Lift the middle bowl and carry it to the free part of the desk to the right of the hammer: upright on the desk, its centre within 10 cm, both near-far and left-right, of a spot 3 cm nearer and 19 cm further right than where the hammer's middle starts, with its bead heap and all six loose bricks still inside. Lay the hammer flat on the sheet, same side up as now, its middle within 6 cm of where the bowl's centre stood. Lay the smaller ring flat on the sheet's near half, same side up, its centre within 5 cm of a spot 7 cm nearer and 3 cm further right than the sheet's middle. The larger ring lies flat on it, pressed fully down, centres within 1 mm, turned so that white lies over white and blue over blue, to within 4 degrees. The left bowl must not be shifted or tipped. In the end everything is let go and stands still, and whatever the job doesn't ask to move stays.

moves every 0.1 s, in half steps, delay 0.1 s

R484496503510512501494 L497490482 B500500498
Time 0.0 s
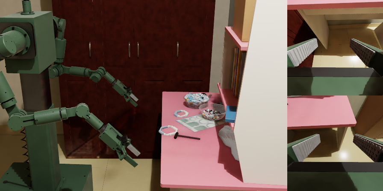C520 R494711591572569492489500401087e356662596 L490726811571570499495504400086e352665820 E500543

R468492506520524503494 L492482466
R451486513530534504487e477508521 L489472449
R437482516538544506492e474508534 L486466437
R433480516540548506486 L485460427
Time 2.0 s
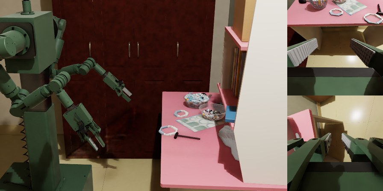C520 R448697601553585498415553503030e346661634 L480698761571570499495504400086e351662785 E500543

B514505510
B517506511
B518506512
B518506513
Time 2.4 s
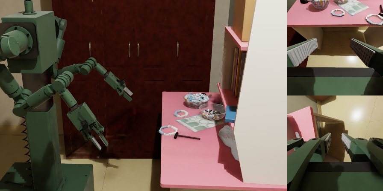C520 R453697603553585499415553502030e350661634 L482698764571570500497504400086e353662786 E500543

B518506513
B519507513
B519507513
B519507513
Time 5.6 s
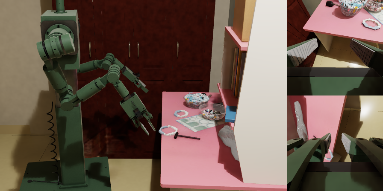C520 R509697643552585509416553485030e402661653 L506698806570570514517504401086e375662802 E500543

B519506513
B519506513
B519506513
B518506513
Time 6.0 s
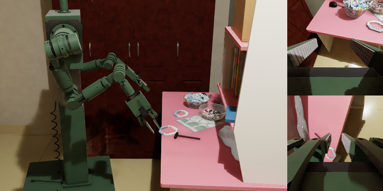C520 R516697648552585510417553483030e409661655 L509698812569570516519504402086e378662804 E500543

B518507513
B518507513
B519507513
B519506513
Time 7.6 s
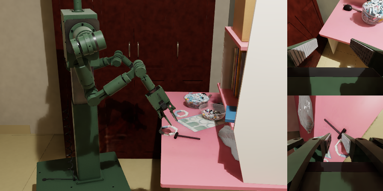C520 R541697673550585516419553474030e434661669 L517698835567570523529504404086e387662814 E500543

B518506514
B518506513
B519506513
B519506513
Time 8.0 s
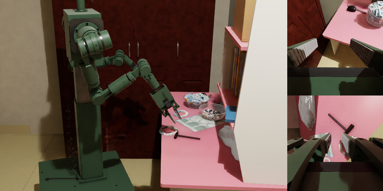C520 R546697679550585517420553472030e439661673 L518698840567570525531504405086e389662816 E500543

B519506513
B519506513
B519506513
B519506513
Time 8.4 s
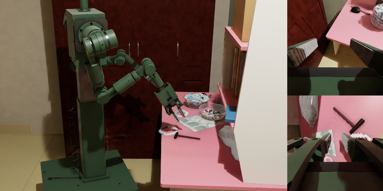C520 R552697686549585518420553470030e445661676 L520698846566570526534504406086e391662818 E500543

B519506513
B518506513
B518506513
B518506513
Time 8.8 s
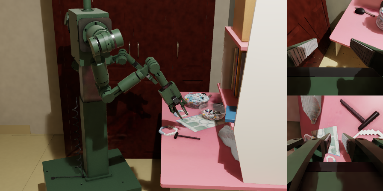C520 R557697692549585519421553468030e450661680 L521698852566570528536504407086e394662821 E500543

B519506513
B519506513
B519506513
B519506513
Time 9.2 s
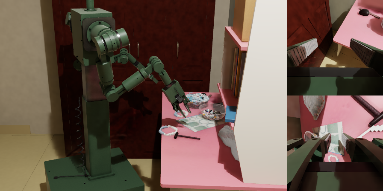C520 R562697699548585521422553466030e456661684 L522698858565570530538504408086e395662824 E500543

B518506513
B518506513
B518506513
B519506513
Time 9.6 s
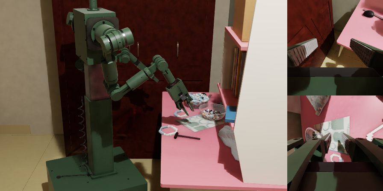C520 R567697706548585522423553464030e461661689 L523698864564570531541504409086e397662826 E500543

B519506513
B519506513
B519506513
B519506513
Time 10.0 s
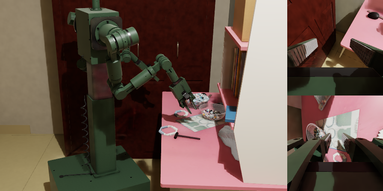C520 R572697713547585523424553462030e466661693 L524698869563570533543504410086e399662829 E500543

B519506513
B519506513
B518506513
B518506513
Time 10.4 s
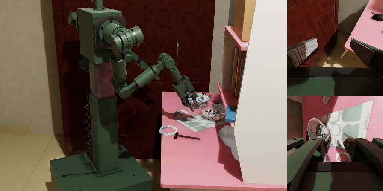C520 R578697721547585524425553460030e472661698 L525698876562570535546504411086e401662832 E500543

B518506513
B519506513
B519506513
B514504510
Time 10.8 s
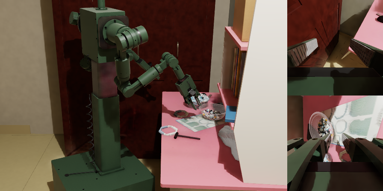C520 R582697728546585525426553458030e477661703 L526698882561570536548504412086e403662835 E500543

B509503506
B505501503
hold
hold
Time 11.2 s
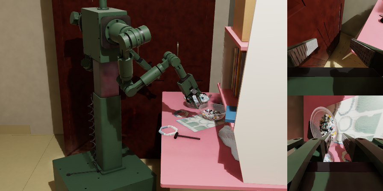C520 R584697731546585526426553457030e479661705 L526698885561570537549504413086e404662836 E498543

hold
E253514
E253514
E296506
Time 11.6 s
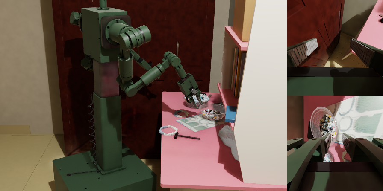C520 R584697732546585526426553457030e480661705 L526698885561570537549504413086e404662836 E486545

E366501
E438501
E486500
hold
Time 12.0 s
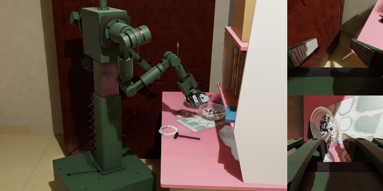C520 R584697732546585526426553457030e480661705 L526698885561570537549504413086e404662836 E451546

hold
R514516497
R527532492501500502500
R517522494
R504504499
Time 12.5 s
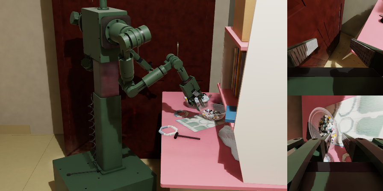C520 R587701731545585526426552458030e481662704 L526698885561570537549504413086e404662836 E451546

R500500500
hold
R510516503
R520532507
R518536508
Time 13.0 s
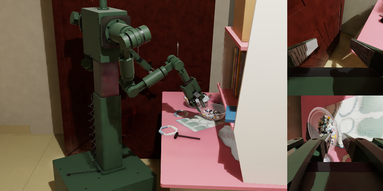C520 R589704731545585526426552458030e482662703 L526698885561570537549504413086e404662836 E451546

R516534509
R514528508500500500495
R511522507500500500495
R505512502500500500489
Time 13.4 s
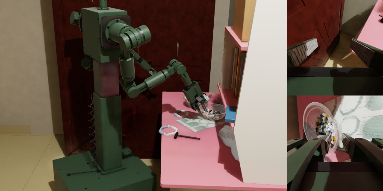C520 R592710733545585526426552457027e483662703 L526698885561570537549504413086e404662836 E451546

R502504499500500500489
R500502500500500500489
R500500500500500500492
R500500500500500500494
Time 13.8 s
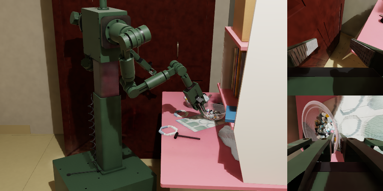C520 R593711733545585526426552457008e483662702 L526698885561570537549504413086e404662836 E451546

R500500500500500500495
R500500500500500500495
R500500500500500500495
R500500500500500500505
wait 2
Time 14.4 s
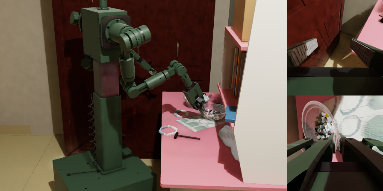C520 R593711733545585526426552457008e483662702 L526698885561570537549504413086e404662836 E451546

hold
hold
R495474491
R488448481
R476450449500502500500
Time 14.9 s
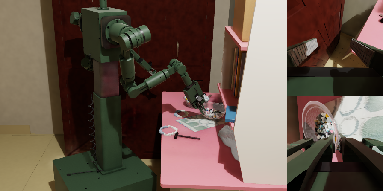C520 R591707732545585526426552457008e483662702 L526698885561570537549504413086e404662836 E451546

R461460419500506500500
R451480403500508500500
R448498396500508500500
R447502394500508500500
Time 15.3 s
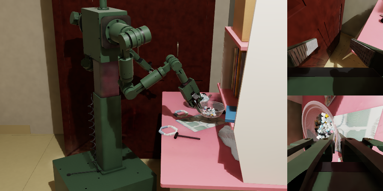C520 R581700712546585524424552461008e477663696 L526698885561570537549504413086e404662836 E451546

R447502394500508500500
R446502392500510500500
R445502393500510500500
R445502395498508501500
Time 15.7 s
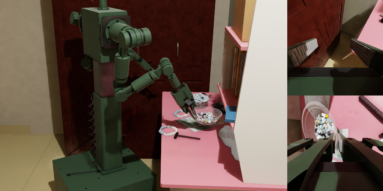C520 R570700689548585522422552467008e465662687 L526698885561570537549504413086e404662836 E451546

R446502392498508501500
R446500392500508500500
R446500392500508500500
R446500392498508501500
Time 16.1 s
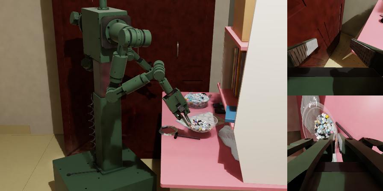C520 R560701669549585519420552470008e456659678 L526698885561570537549504413086e404662836 E451546

R445500393498508501500
R445502393500510500500
R446502392500510500500e452466452
R446500392498508501500e452462446
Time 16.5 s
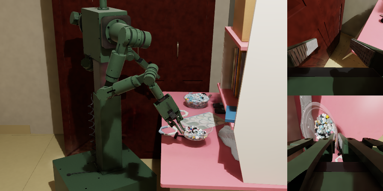C520 R548701646550585516418552476008e446655670 L526698885561570537549504413086e404662836 E451546

R445502393498508501500
R454514413500508500500
R466526432500508500500e463464471
R482540464e465466481
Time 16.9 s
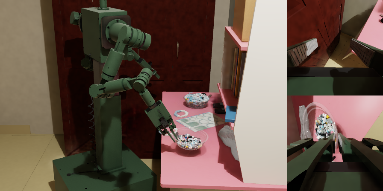C520 R538702626551585513417553480008e439648662 L526698885561570537549504413086e404662836 E451546

R488552492499504503500
R496538501
R501524502e485484489
R500512500e483480483
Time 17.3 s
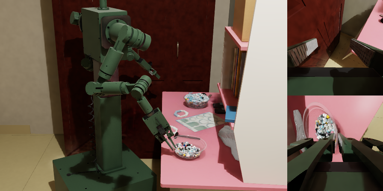C520 R536711623551585511417552482008e435645662 L526698885561570537549504413086e404662836 E451546

R494504500
hold
hold
hold
R500500500500500500523
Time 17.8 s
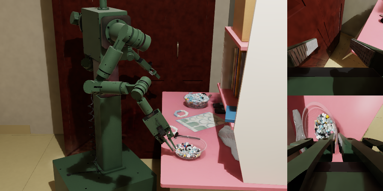C520 R536711623551585511417552482008e433642660 L526698885561570537549504413086e404662836 E451546

R500500500500500500523
R500500500500500500519e487482483
R500500500500500500505e485476478
R489478498
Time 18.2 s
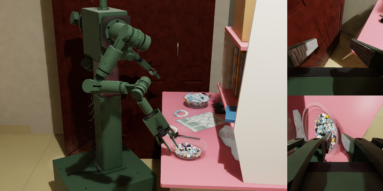C520 R536711623551585511416552482029e431641658 L526698885561570537549504413086e404662836 E451546

R481454496
R481440507497492503500
R484434521496484506500e469438452
R511460558488466513500e498456428
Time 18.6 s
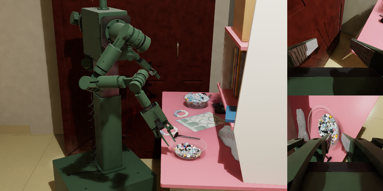C520 R532699625548587512417550477029e430636652 L526698885561570537549504413086e404662836 E451546

R531490589482452520500
R545498601482446520500
R545502603482446520500
R545510603480444520500
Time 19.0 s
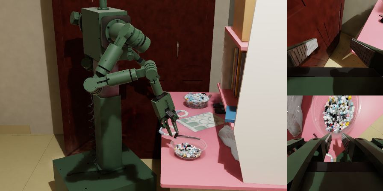C520 R540698644528595513426531440029e445634634 L526698885561570537549504413086e404662836 E451546

R541518602481444522500
R540528598483444522500
R538536595483444522500
R529544581482450520500
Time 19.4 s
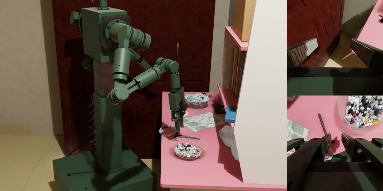C520 R549703664508599507454509412029e479639622 L526698885561570537549504413086e404662836 E451546

R524548568483456517500
R509556546493476511500
R498560522500494504500
R484542508
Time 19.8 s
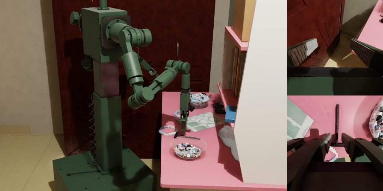C520 R555712674501600500471500404029e500642625 L526698885561570537549504413086e404662836 E451546

R483518506
R485512506
R485512506
R484512504
R484512504
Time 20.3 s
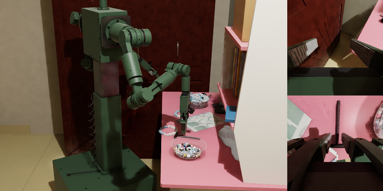C520 R555713674500600500471500404029e500643626 L526698885561570537549504413086e404662836 E451546

R490508502
R496504501
hold
hold
